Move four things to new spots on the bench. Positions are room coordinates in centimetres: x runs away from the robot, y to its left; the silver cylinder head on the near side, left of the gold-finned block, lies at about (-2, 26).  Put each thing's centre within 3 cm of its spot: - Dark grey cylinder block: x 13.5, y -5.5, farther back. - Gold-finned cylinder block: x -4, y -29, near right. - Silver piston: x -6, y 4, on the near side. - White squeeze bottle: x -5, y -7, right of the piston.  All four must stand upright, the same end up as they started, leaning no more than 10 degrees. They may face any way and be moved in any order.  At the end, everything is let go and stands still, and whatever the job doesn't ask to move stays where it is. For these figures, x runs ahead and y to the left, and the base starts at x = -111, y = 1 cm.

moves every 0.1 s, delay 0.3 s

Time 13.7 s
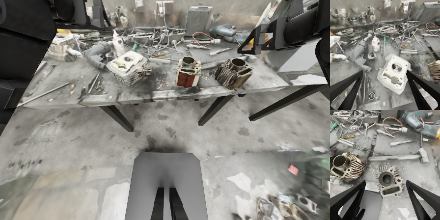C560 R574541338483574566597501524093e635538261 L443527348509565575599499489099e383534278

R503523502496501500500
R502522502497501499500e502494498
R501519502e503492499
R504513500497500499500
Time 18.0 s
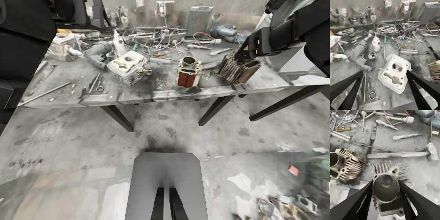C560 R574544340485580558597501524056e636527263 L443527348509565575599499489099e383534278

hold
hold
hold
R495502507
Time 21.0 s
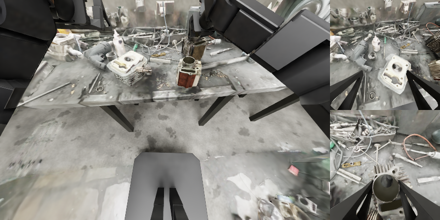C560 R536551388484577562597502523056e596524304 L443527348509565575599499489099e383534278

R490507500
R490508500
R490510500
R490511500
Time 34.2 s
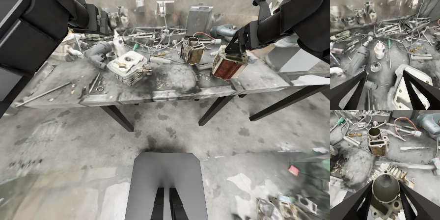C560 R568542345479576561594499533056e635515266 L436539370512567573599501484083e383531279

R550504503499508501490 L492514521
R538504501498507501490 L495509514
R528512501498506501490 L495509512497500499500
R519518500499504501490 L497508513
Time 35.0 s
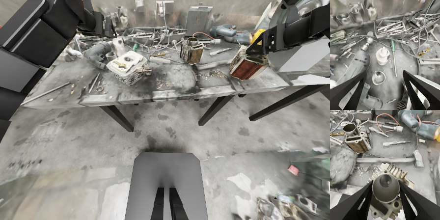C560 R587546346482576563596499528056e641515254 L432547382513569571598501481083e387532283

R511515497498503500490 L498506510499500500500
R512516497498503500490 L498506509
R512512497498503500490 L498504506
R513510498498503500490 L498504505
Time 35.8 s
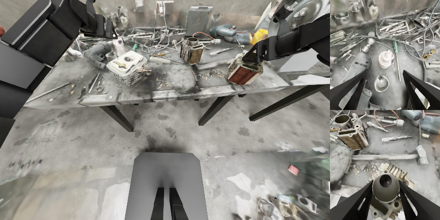C560 R588552347482576563596501527056e641517253 L431549386513570570598501481083e389532285

R513508497498503500490 L500501502
R513508497498503500490 L500501502
R513508497498504500490 L500501502
R513508497497504500490 L500502502
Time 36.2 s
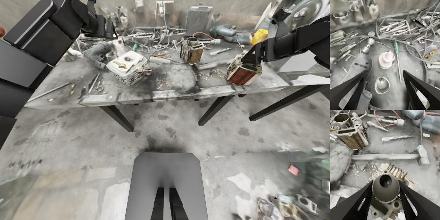C560 R588553346482576563596500527056e641517253 L431550387513570570598501481083e389532286

R511508497497502500490
R507507498
R505505499
R502504499
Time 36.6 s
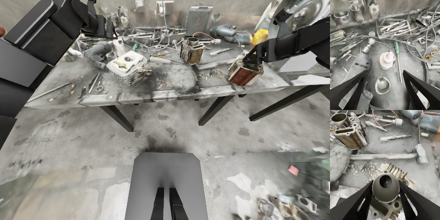C560 R590553346483576563597500526056e642517252 L430550387513570570598501482083e389532286

R502504499
R502504499
R501504499
R501503499
R501502499
R501502499499500500515
R501502499500501500515
R500502500500501499513
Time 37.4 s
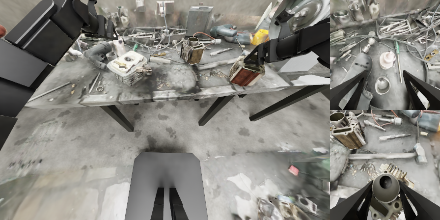C560 R591553346483576563597500525056e642517251 L431550388513571570598501482083e390532286

R498503499
R496502499
R496503499
R496502499
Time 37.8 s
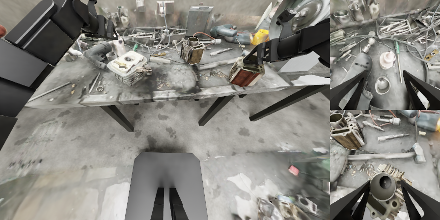C560 R592553346484576563597501523069e642517251 L431550388513571570598501481083e390532286

R497493498500499500510 L503507503
R497483497500499500510 L506515507
R498471492500499501506 L508523512
R497459490 L506529515
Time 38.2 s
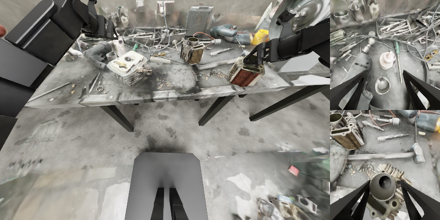C560 R592553346485576563597500523071e642516251 L431550388513570570598500482083e390532287

R499462491504499500500 L501527512
R495471483503499500500 L498527511497499501500
R493479476 L497526512
R493481480502498500500 L497522509
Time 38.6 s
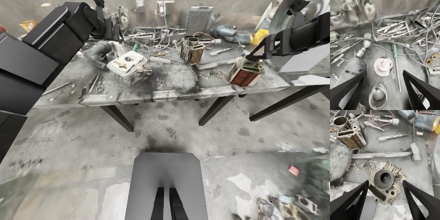C560 R592545343485578561597500523079e642514249 L435555393515569571598499480083e394533290

R493484483503498500500 L498517505
R494488482 L497512504
R494488482 L497512503
R495489486 L498511503
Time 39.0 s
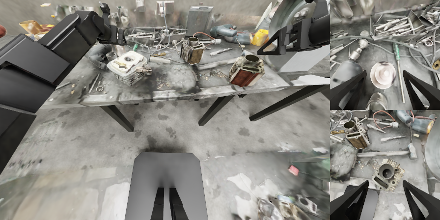C560 R591539336486578561597500523079e644512245 L436561398515570570598499480083e398534293

R494489489 L498510502
R495490490 L498508500
R496491491 L498505499
R497491491 L498505499
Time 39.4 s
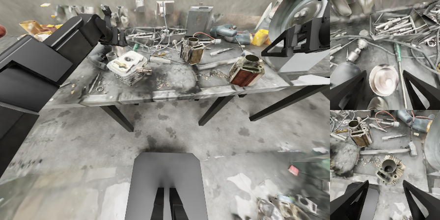C560 R590538331485577562597500523079e644511241 L435564399515570570598499480083e399535294

R497491491 L498505499
R497491492 L498505499
R497493494 L499504499
R497493497 L499504499
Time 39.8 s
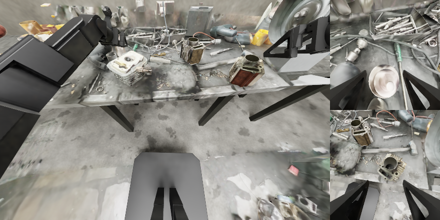C560 R589536328485577562597500523079e645510239 L435564400514570570598499481083e399535294

R498494498 L500504499
R498493498 L500504499
R498494498 L500504499
R498494498 L500503499
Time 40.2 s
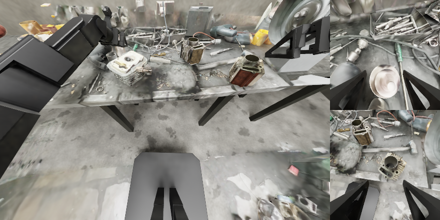C560 R589536327485577562597500523079e645510238 L435564400514570570598500481083e399535294

R499496499 L500502499
R499498499
hold
hold
hold
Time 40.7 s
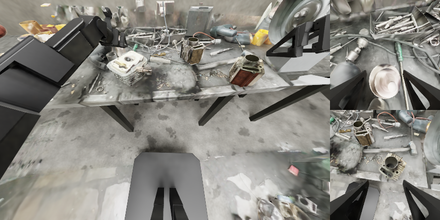C560 R589535326485577562597500524079e645509238 L435565400514571569598500481083e399535294

hold
L500500500500500500460
L500500500500500500460
L500499500500500500463
L500499500500500500484
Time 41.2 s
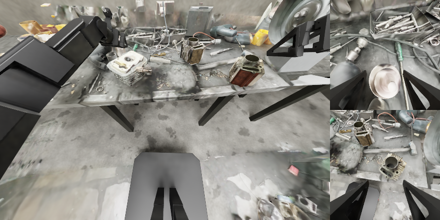C560 R589534326485577562597500524079e645509238 L435565399514571569598500481069e399535294

L500499500500500500493
L501500500500500500493
L500499500500500500493
L501493500
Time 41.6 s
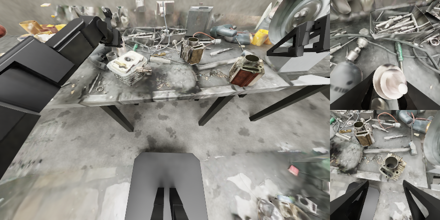C560 R589534326485577562597500524079e645509238 L435565399514571569598500481039e399535294

L500487500
L500474501
L500464501
L501453504504500499490
L503449504505501499490
L501459503504501499490
L499467503503500499504
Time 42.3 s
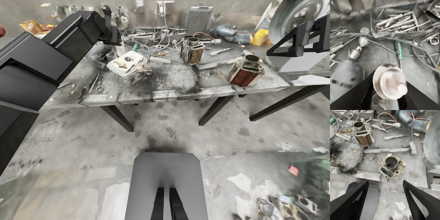C560 R589534326485577562597500524079e645509238 L435560399512573567598501481039e399533295

L498476502503500499500
L498480502503500498490
L498483502503500498490
L498483502503500499504
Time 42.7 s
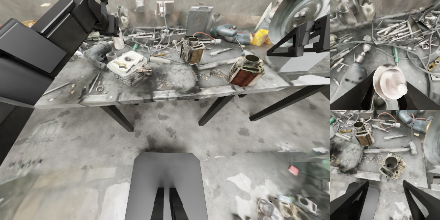C560 R589534326485577562597500524079e645509238 L436553399512573567598501480039e399530296

L497483502503499499500
L497483502503499499490
L498485501
L498490501502500499504
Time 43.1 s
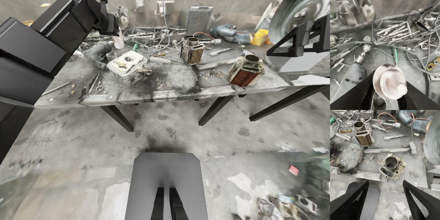C560 R589534326485577562597500524079e645509238 L436552399513573567598501480039e399529296

L499496500
L500499500500500500490
hold
L500499500500500500504
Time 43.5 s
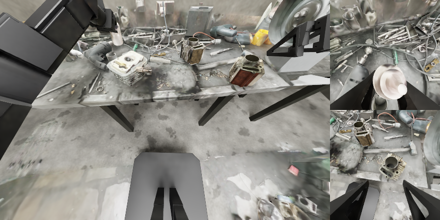C560 R589534326485577562597500524079e645509238 L435549399513571569598500481039e399528296

L509499497500501500500
L518500494500503500490
L531501490500505500490
L538504487499505500504
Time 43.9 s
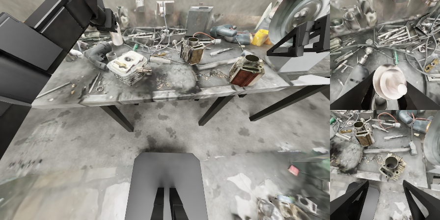C560 R589534326485577562597500524079e645509238 L435548399513571569598500481039e399528296

L543507485499507501500
L547512485499508501490
L546516485498507501490
L544517484498507501504
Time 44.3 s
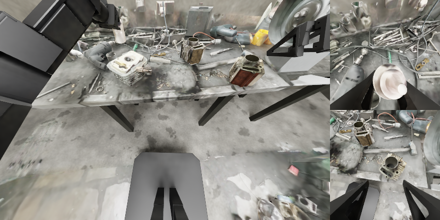C560 R589534326485577562597500524079e645509238 L443544396516570570598500478039e399528296

L544515484498507501500e515517507
L543515484498507502490e516517507
L545514484498507499490
L542510484499506500504
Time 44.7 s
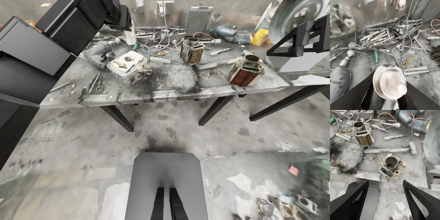C560 R589534326485577562597500524079e645509238 L459545390521570568595501470039e403531298

L540511483499506501500
L542513482499506501490
L543516480498506501490
L543516479498507501504
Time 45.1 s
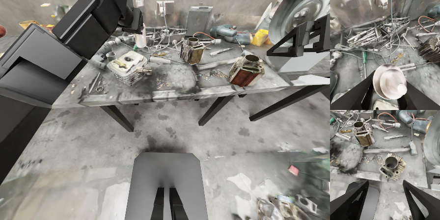C560 R589534326485577562597500524079e645509238 L472544385526570567593499464039e407534300

L541515479498507502500
L540515479498507501490
L541515478499507501490
L540515477499506501504
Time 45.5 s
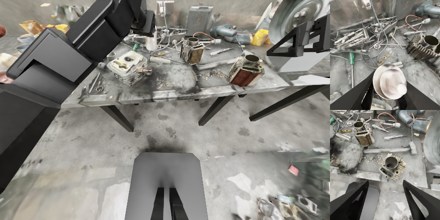C560 R589534326485577562597500524079e645509238 L487545378531570565591500458039e414536303

L540516476498507501500
L540515476498507501490
L538515476498506501490
L539515474498506501504e519502507
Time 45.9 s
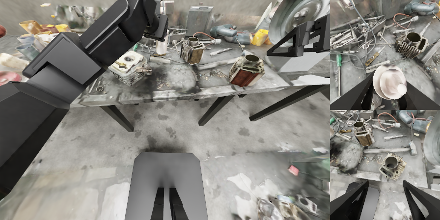C560 R589534326485577562597500524079e645509238 L498545372534569563588500452039e419537306

L538515474499507501500e519501507
L538512474499508502490
L538505475500506501490
L539505474500507501504
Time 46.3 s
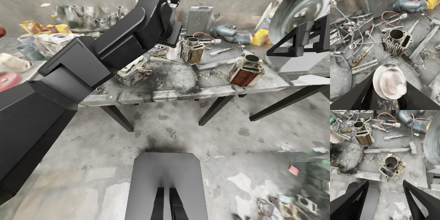C560 R589534326485577562597500524079e645509238 L511548363538570560585500447039e426538308

L538504474501507501500
L536505476500506500500
L536509475500506500490e524496507
L535512476500506501490e524496506
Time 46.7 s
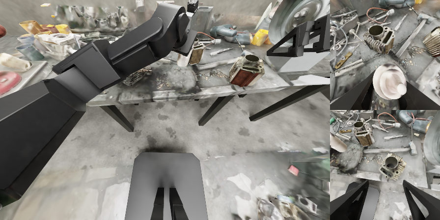C560 R589534326485577562597500524079e645509238 L523550354542571557581499441039e433539310

L523509482500505503504
L516513489500503500500
L511519493
L510525491499502501490
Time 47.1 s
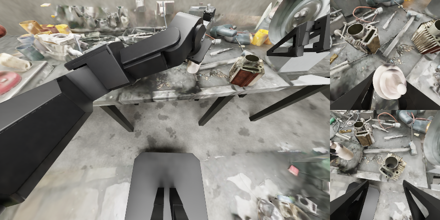C560 R589534326485577562597500524079e645509238 L535553346545571554577499437039e441538312

L509525490498502502490
L507522493498501501504
L505519497
L504522496e502509498
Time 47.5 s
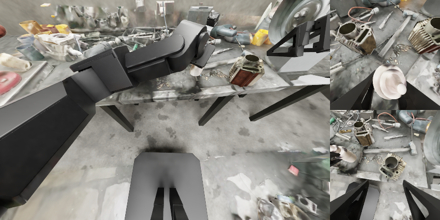C560 R589534326485577562597500524079e645509238 L537556345546570554576500435039e443540312

L503522496e502508498
L501519497498500502490
L501517498498500502504
L501520497
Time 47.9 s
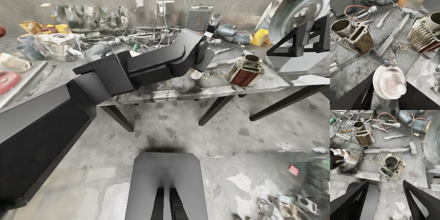C560 R589534326485577562597500524079e645509238 L539559344548569554575500434039e443542311

L501522498
L500520498
L500517499498499501490
L500514499
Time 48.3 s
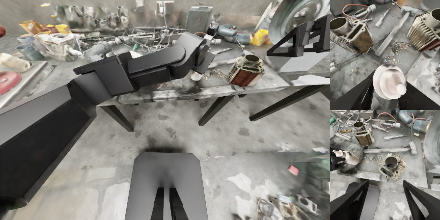C560 R589534326485577562597500524079e645509238 L539561343548569554575500434039e443542311

L500515498497499501504
L500514498497500502500
L500514499
L500510499
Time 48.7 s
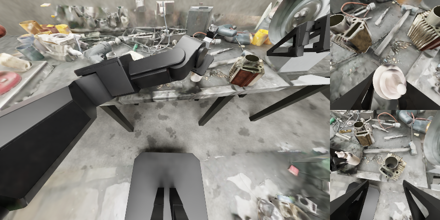C560 R589534326485577562597500524079e645509238 L539562343548569554575500434039e444543311

L500507498
L500503499
hold
hold
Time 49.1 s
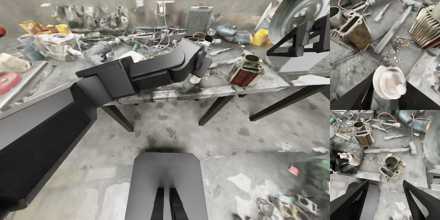C560 R589534326485577562597500524079e645509238 L539565343547571553575500434039e444544311

hold
L500501500500500500532
L500501500500500500532
L500501500500500500520
hold
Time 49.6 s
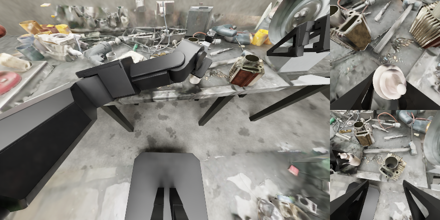C560 R589534326485577562597500524079e645509238 L539565343547571553575500434049e444544311

hold
hold
hold
L497493496500500500515
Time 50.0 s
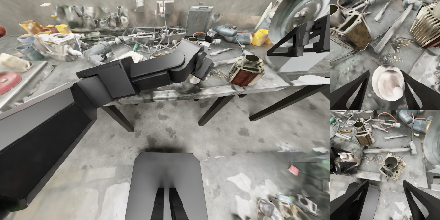C560 R589534326485577562597500524079e645509238 L539565343547571553575500434069e444545310

L493485492500500500515
L488470486501501499509
L483456482503501499500
L476454490504501499500
L473459497504502499500
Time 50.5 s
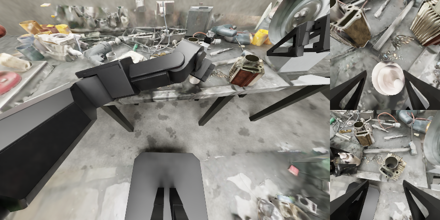C560 R589534326485577562597500524079e645509238 L537565341545574551576499435083e442544311

L466473506501500500500
L465479510500500501500e464474495
L465480513500500501500e464472494
L464478515502500502500
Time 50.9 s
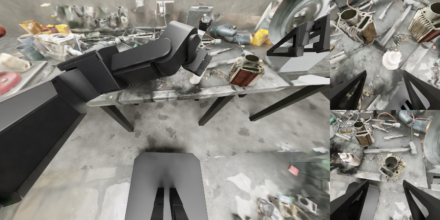C560 R589534326485577562597500524079e645509238 L527555338544575550576500434083e434537311

L465484511499500502500
L466483513500499501500
L464481515500499501500
L463482517499498501500e470475487
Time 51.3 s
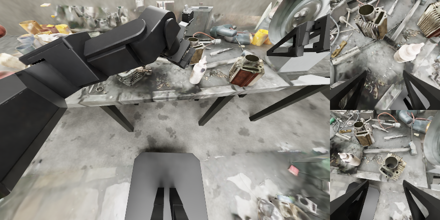C560 R589534326485577562597500524079e645509238 L514553342541578546575499434083e421531308

L462482519500497502500e472473487
L460483519501498504500
L463489515499499502500
L462489517499497502500
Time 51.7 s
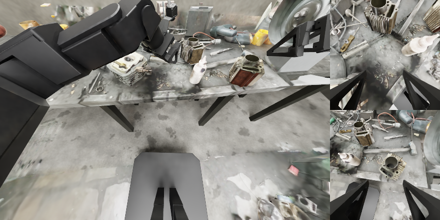C560 R589534326485577562597500524079e645509238 L499549347539581543574499433083e409526303

L461486518499497502500e479479486
L463485518500498501500e481477486
L460486519500497503493
L461492516498497503493
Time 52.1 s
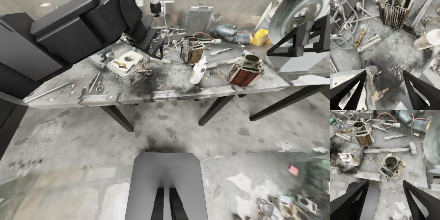C560 R589534326485577562597500524079e645509238 L487550350536585538574499432083e401522298

L462493516498498503495
L462491516499498502500
L460491517499497502500
L461492515498497502500e490480490
